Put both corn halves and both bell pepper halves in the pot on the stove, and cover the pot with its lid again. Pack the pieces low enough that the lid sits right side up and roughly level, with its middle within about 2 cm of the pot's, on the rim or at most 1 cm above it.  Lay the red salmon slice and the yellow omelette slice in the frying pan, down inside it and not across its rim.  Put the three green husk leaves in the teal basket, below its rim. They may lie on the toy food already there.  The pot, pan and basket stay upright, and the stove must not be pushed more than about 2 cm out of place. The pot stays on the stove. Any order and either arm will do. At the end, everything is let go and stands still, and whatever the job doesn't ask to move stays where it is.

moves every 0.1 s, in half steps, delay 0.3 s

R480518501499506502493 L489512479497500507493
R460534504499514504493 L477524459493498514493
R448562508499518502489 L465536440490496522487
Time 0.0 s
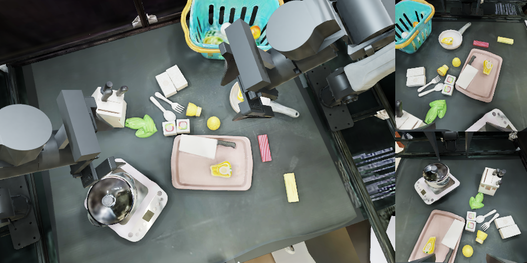C577 R516620291427565479473500596074 L461625270568568527535502406075

R448600513501524492491 L460544434487494523487
R451618516501526485500 L458550435488492526487
R470596517501522485500 L467544458490490520495
R470590517502522488500 L463550461490490522500
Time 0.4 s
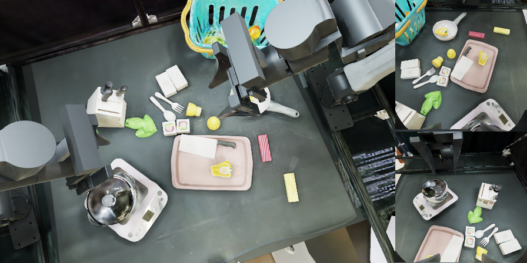C577 R507619290419555480477501597057 L458627263563574523533501406054

R460588517500524494500 L458556457490490526500
R451604518500526494500 L452564446489492530500
R472604517501522485500 L462556458491490524500
R474604518501522485500 L465552468492490522500
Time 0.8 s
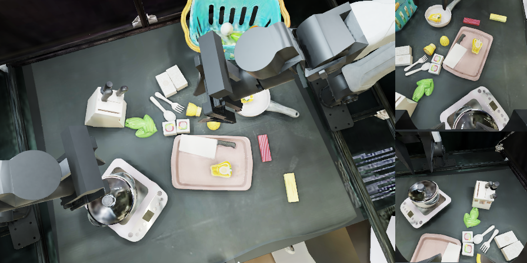C577 R500627290418555486484502599057 L455629256558578521534500406046

R463596518501524492500 L466552470494490523500
R453604517500526494500 L464556465493492525500
R476604519500522487500 L469552474494494521500
R479606518501522485500 L472550479496494522500
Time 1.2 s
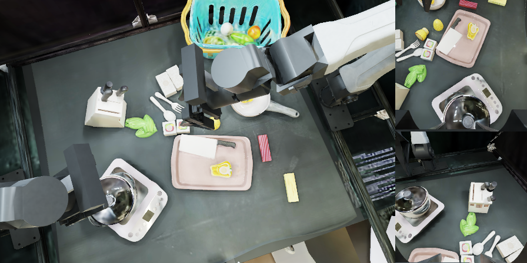C577 R490635290414551493494503600057 L451634248551584518536498407044

R468602516501522492500 L469550480496494522500
R456606516500526494500 L468552477495494524500
R475592514502520490500 L471548485496494522500
R477580515501520492500 L476544491499496519500
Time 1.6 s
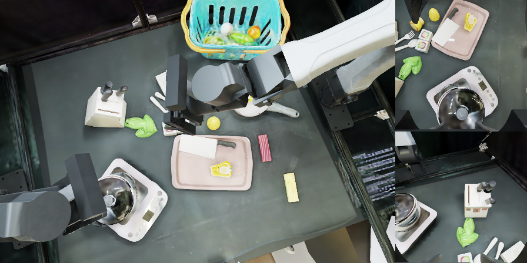C577 R481644291413549501503505600057 L448636244547587516537497407044

R471556510498518499500 L479542494500496517500
R467556509498518499500 L478542496500498517500
R478550509500514496500 L479540499500498517500
R482544508500512496500 L479538499500498517500
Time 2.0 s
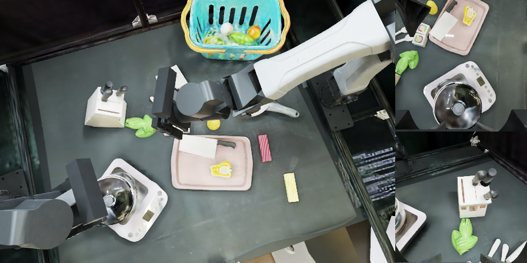C577 R476655292414550507511505599057 L447637242545588515538497408044

R480536508498512499500 L480538497500498517500
R481534506500512500500 L479538499500498517500
R485538507501510496500 L484532498501498513500
R489540507501510496500 L492518499501498509500
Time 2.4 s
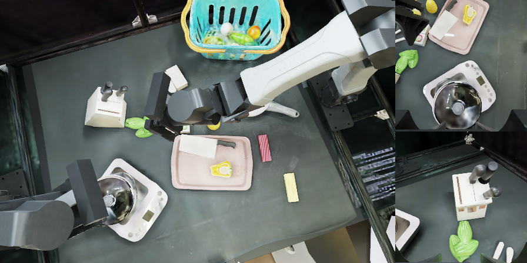C577 R471660292414549512517506598057 L447638241544589515538497408044

R492534505500508496500 L496506499
R492534505500508496500
R490534505499508497500
R492536505501508496500
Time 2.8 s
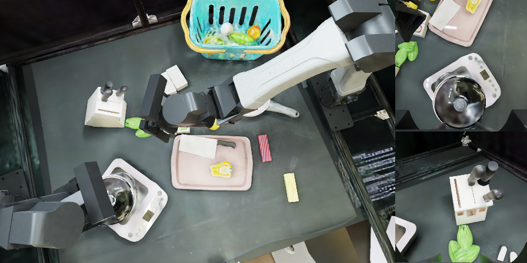C577 R468662293413548515521507598057 L445642241538591516539500408044

R496534505501506496500
R499530504501504496500
R500524504
R503526503500504494500
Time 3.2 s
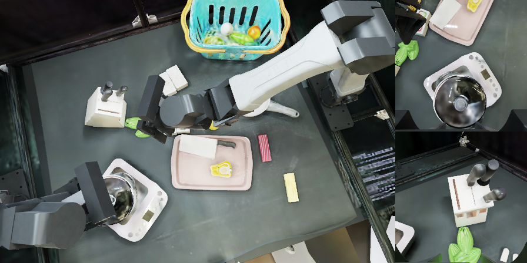C577 R466663293413547517523507597057 L444642241537592516540500408044

R503528503500504494500
R503526503500504494500
R503526503502502494500
R503518503
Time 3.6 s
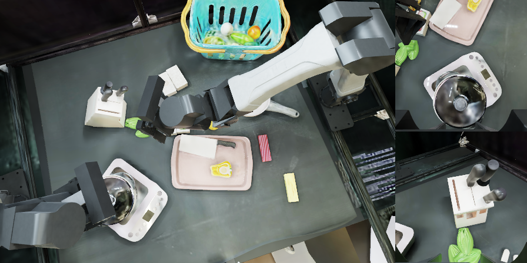C577 R466663293413547517523508597057 L444642241537592516539500408044

R504508501
hold
hold
hold
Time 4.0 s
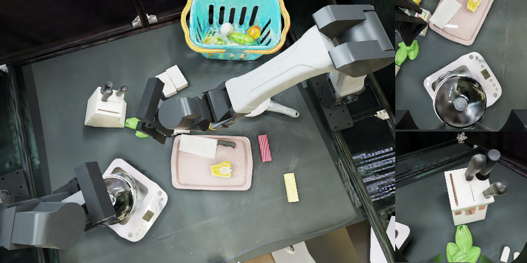C577 R466666293414548518524507597057 L444642241537592516539500408044

R485512507 L509512503
R467524513 L516526508
R456532516 L520536510
R455532517 L509544510
R461524513 L503544510
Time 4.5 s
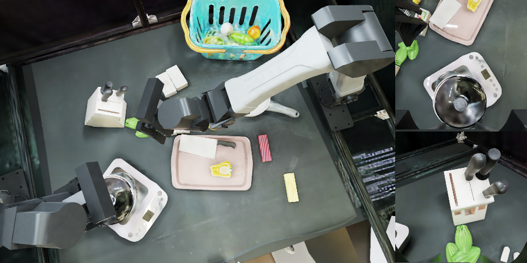C577 R465667293415549519525506597057 L445643241537591516539500408044

R464518506499494502500 L502542511
R470516501499492502500 L501538509
R474518501499492502500 L499534508
R482514502499492502500 L495526507
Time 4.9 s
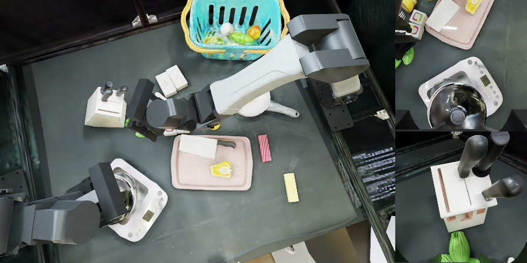C577 R459673297416550521528506596057 L448648242538591516540500408044

R487512501499494502500 L495524507
R487510501499494502500 L496524505
R487510500501494503500 L496522505
R487512501 L496522505
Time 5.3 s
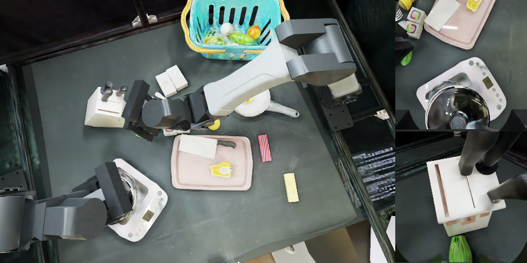C577 R457677297416550520527507596057 L449651242538591517540500408044

R489512502 L496522505
R489510502 L496518505
R489508502 L494516504
R491502501 L494512504
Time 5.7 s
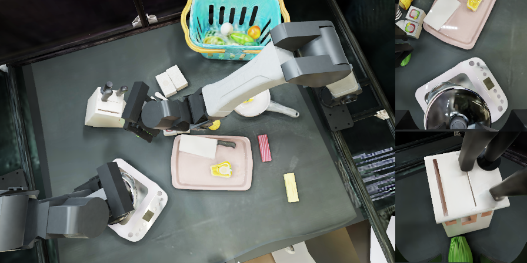C577 R456678297415549520527507596057 L449653242538591517540500408044

R491500501 L495512502
R491500501 L495512502
R493500502 L495512502
R493500502 L495510502
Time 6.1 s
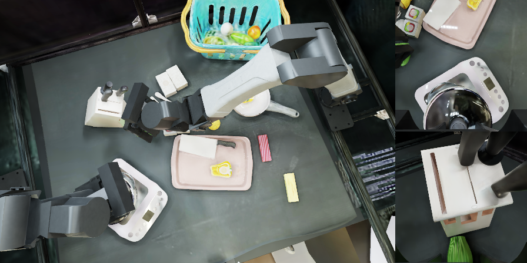C577 R455680297415549520527506596057 L449654243538591517540501408044

R493500502 L497504501
R496502500
hold
hold
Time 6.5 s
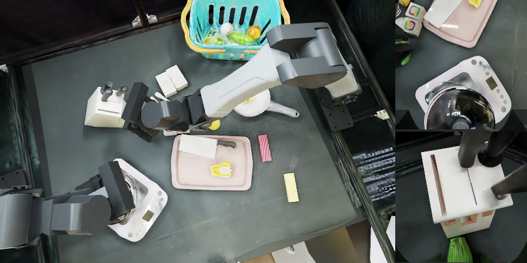C577 R455680297415549520526506596057 L449655243537591517540501408044

hold
hold
hold
R500498500498500499493 L500500500498500499493
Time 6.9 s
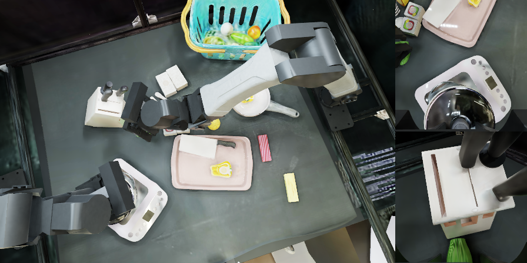C577 R455680297415549519525506597057 L449655243537592516539501408044

R500498500498500499493 L500500500498500499493
R499498502500502500487 L500500500500500500487
R499500502500502500487 L500498500501500498487
R502500501500502500487 L500498500501500498487
R502502501499500497487 L500498500501500498487
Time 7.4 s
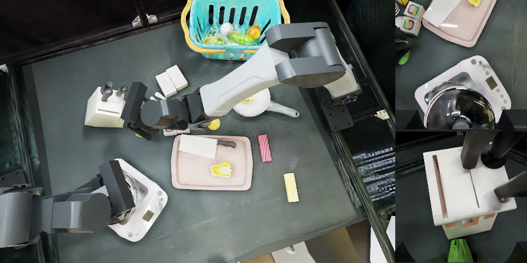C577 R454680297414549518524507597045 L449655243537592516539500408032

R502502501499500497493 L500498500501500498493
R502500501500500500487 L500498500500500500488
R504486501500500500493 L500488500500500500493
R507472503500500500493 L500476500501500498493
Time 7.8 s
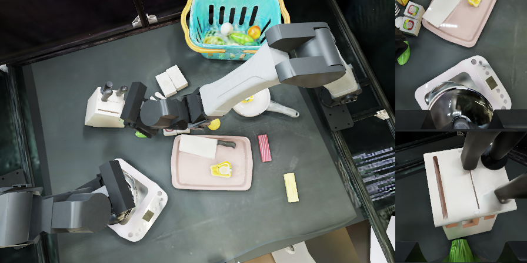C577 R454680297414549518524507597033 L449655243537592516539500408022

R512450502499500502493 L499454502501500498493
R518426504 L499432504
R529396515498500506490 L492412521500494489490
R536368524498500512490 L481402540500486483490
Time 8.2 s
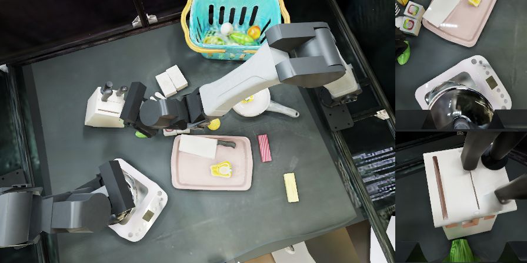C577 R454680297415549518524506597033 L448655243537592516539500408022

R548372537497500509490 L463420554501478485490
R555398546499500502490 L458440557503474486490
R563426549500498494490 L453458557503474491490
R552458532502496494490 L466470541502482494490
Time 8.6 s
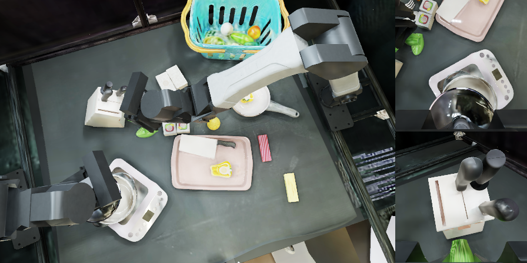C577 R458668299415550518525507597033 L442647247533593517544501410022

R553460530502494494490 L462496539501482496490
R560456535501494492490 L457518542500480500490
R569446545502494490490 L444534547500474500490
R551446536 L462524533500482500490
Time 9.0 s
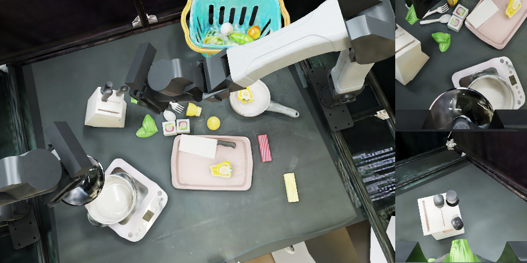C577 R464657307416551520527507596033 L435641255534591523556500417022

R551446534501494498490 L466530528500484500490
R560458535502492494490 L467542531501480498490
R569458545502492490490 L456556537499474502490
R555460535502494494490 L465542525499482502490
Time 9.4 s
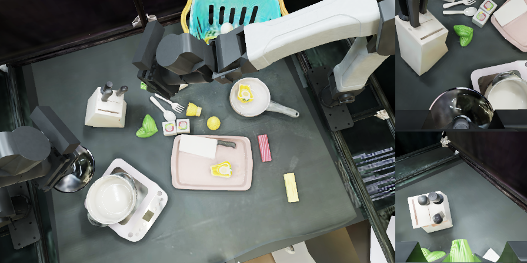C577 R472649314419555519527506596033 L427647263530591528568500427022

R556460534501494496490 L471540521500484500490
R560462535501492496490 L474542524501482498490
R568458547502492494490 L469552527498478499490
R554464537503494497490 L474538518497484501490
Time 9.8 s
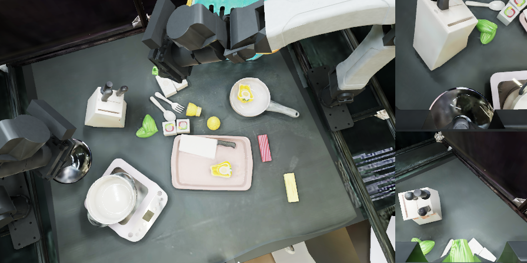C577 R479645321422560519527504596033 L421655268525592531577501436022

R555472535503492497490 L483528511497492501490
R561478536502490494490 L490524509
R572478548501492492490 L489528511
R557480536502492494490 L490522505
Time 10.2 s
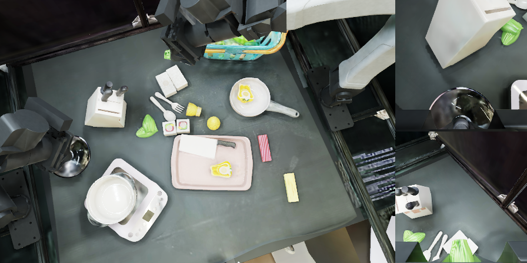C577 R487639330425563519527504596033 L416663272522591534584500446022

R556486534504490495490 L492518504
R560492535502490494490 L495520502
R572492548503492493490 L492524504
R558492534503492497490 L494520500
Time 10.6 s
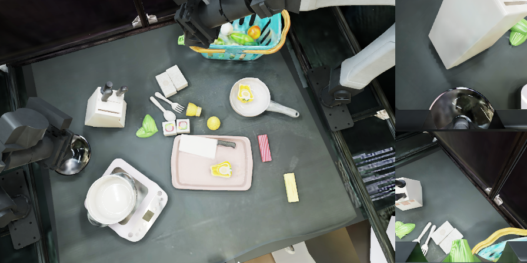C577 R496637338428567518527503596033 L415667274522591535585500447022

R557502530502490494490 L496516500
R564514530501488492490 L499516502
R576520543502490488490 L497520501
R561514531503490493490 L496516499
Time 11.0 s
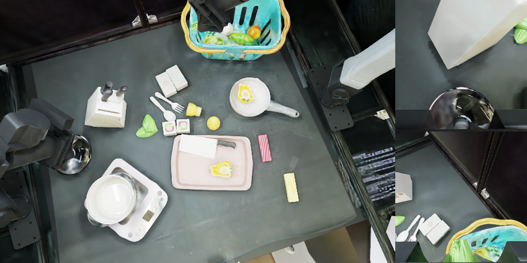C577 R504636347431570518527502596033 L414671274522591535584500446022

R554520527502488494490 L497514497
R557532525502488494490 L500514500
R567544533502490490490 L500516500
R554534520503490493490 L498512499
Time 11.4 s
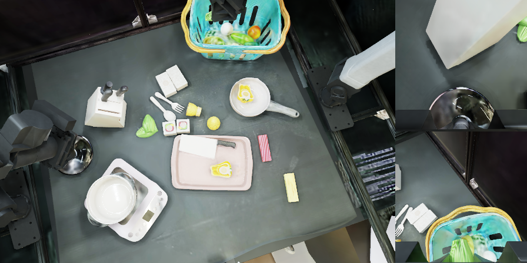C577 R512638356434573517527501596033 L414673274522591534584500446022

R539546510503490497490 L498510499
R531566503503490499490 L500510500
R535582504501492498490 L498512499
R530560500499494497490 L497508497
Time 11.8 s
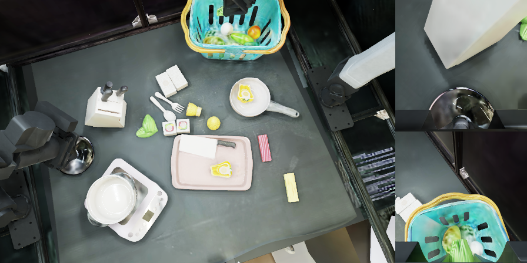C577 R520644363437576517526500597033 L414675274522591534584500446022

R520558492499494497490 L498506499
R508558490501494498490 L500504500
R512568485498494495490 L500504500
R517562483496496492490 L498504499
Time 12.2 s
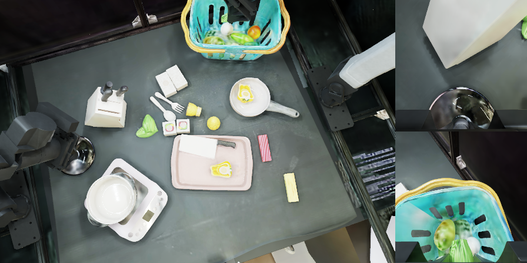C577 R523653365436575516525500597033 L414676274522591534584500446022

R514550484498496495490
R511542487
R511542487
R514542486498496495490
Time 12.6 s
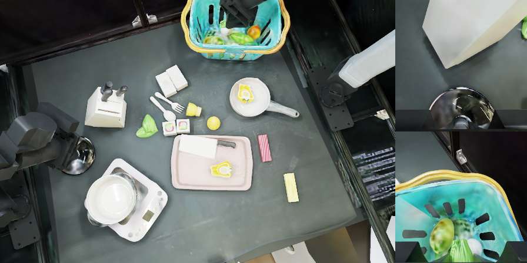C577 R523660365436575516524500597033 L414677274522591534584500446022

R514540484498496495490
R514536486
R514536486
R514534486
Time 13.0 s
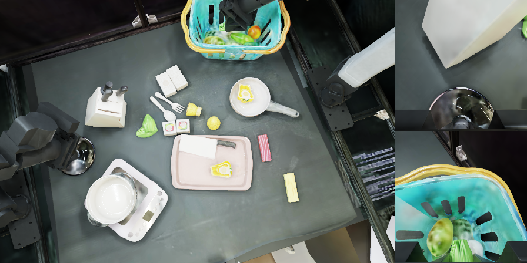C577 R523664365436575516524499597033 L414677274522591534584500446022

R514530486
R514524486
R514520486
R514518486
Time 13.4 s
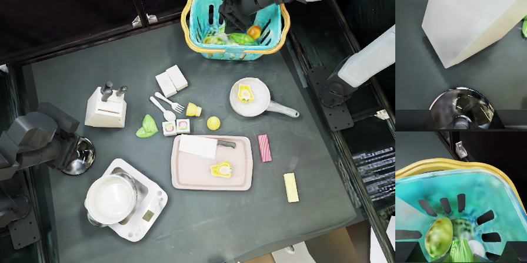C577 R523666365436575516523499597033 L414677274522591534584500446022

R514518486
R511512489
R504504495
hold
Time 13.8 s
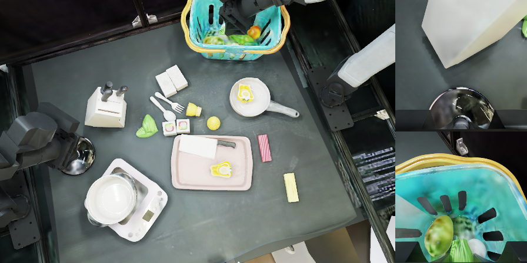C577 R524668365437576515523500597033 L414677274522591534584500446022

R498496499
R498496499
R498496499
R498496499
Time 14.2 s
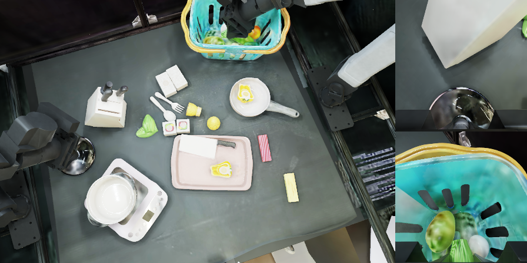C577 R525670364437577514522500598033 L414677274522591534584500446022

R500496500
hold
R500496500
R498496499
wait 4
R500500500500500500514 L500500500500498500540
R500498500500500500513 L500500500499498502540
R500484500499500502510 L499488502500498500534
R500470500 L501474503503498499512
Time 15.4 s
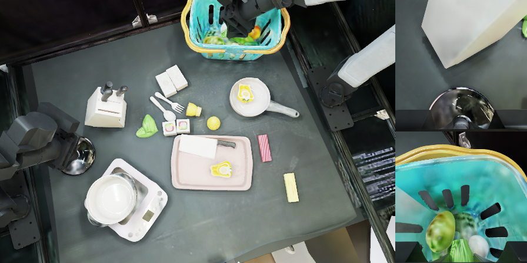C577 R525669364437577514522500598033 L414677274522591534584500446022

R500450500 L509452503
R494432504 L522432510508498496500
R484400513506500507500 L556414516510504491500
R479380518507500509500 L578410514512510490500
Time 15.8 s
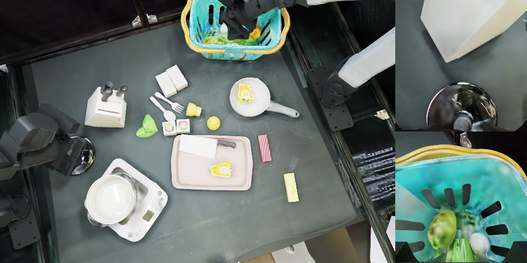C577 R526668362438577513522501598044 L412678272519593530584500446065

R479388516507500509500 L591422508511514489500
R481404516506500507500 L588436503507516492500
R488420510 L586444498507518494500
R489442511 L564454500507512494500
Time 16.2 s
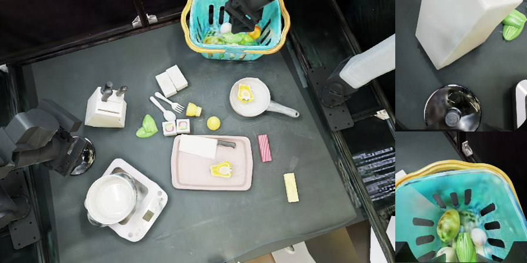C577 R527659361439578512522502598044 L417669272522593530582500442065

R488448510504500506500 L566454501507514494500
R490450509 L573452499507516494500
R491446507 L589448495507522494500
R488448508504500506500 L570454496507516494500
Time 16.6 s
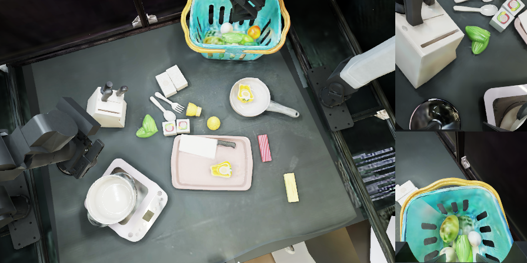C577 R526647362438577513522501598044 L430662271527592528574499433065

R490454509504500506500 L570460496505518493500
R491460507 L577464494504520495500
R491460507 L593464492505524493500
R491464507 L573468493505520493500
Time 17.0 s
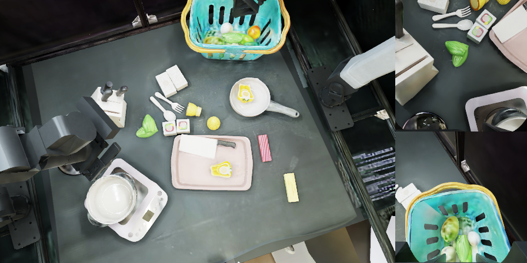C577 R526642363438577513522501598044 L442657270532591526567498425065

R491470507 L574472491505520493500
R493476506 L585474489505524493500
R493476506 L601476486505528491500
R493476506 L579478489503522491500
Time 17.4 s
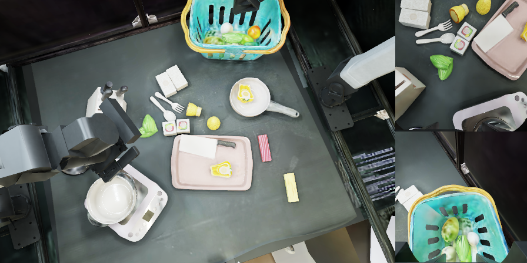C577 R525640363438577513522501598044 L452655269534591524559499419065

R492476505 L579482489503522491500
R493482506 L588484488503524491500
R497492503 L604488483503530491500
L580488485503524493500
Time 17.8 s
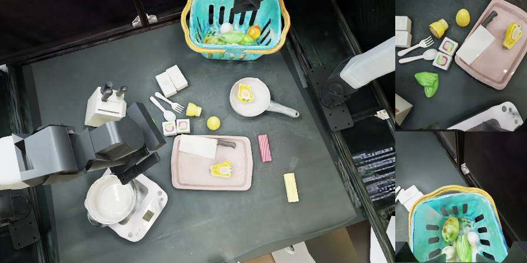C577 R525638363437577514522500598044 L464654268537590521550499413065

L578492484503524493500
L587492485503526491500
L602496483503530491500
L579496482503524493500
